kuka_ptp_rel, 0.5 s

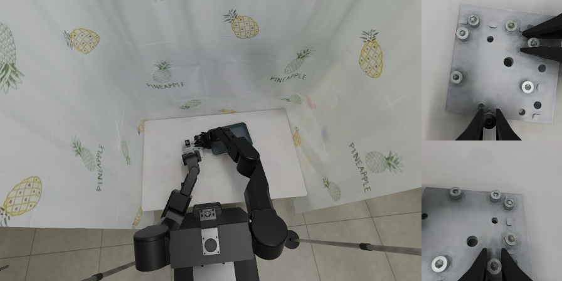R joints -61 2 79 -23 -15 57 -19, 543 46 54, 0 79 -61, 99 7 9, 13. L joints 19 3 -28 87 -5 38 -83, 465 77 71, 44 7 -89, 18 -98 1, 11. Camera 30 -17 1292, 40 -2 -92, -10 -100 -2

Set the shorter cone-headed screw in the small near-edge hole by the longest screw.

R: GRIP(7.3)
L: PTP_REL {A1 0.10, A2 -0.28, A3 -0.17, A4 0.01, A5 0.37, A6 0.22, A7 0.28}
L: GRIP(5.5)
